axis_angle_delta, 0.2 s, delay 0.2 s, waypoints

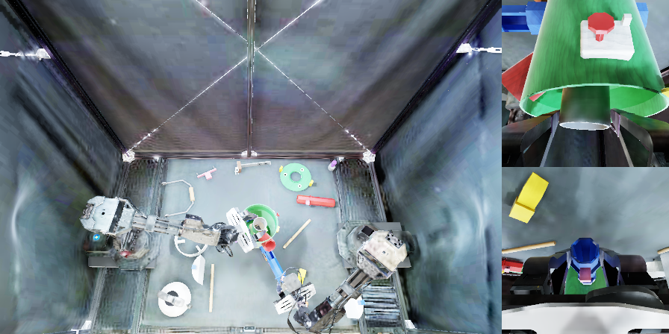R -151 -127 84, 63 30 -71, -43 90 0, 34. L 29 -32 227, 35 -62 -71, 88 47 3, 51. Camera -248 10 1228, 45 -1 -89, 0 -100 1

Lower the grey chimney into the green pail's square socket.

right position: -0.2 -0.1 -0.1; rotation: -0.28 -0.74 0.61 0.7; gripper: 0.0
left position: -0.3 0.0 -0.1; rotation: -0.20 0.63 -0.75 0.3; gripper: 1.0
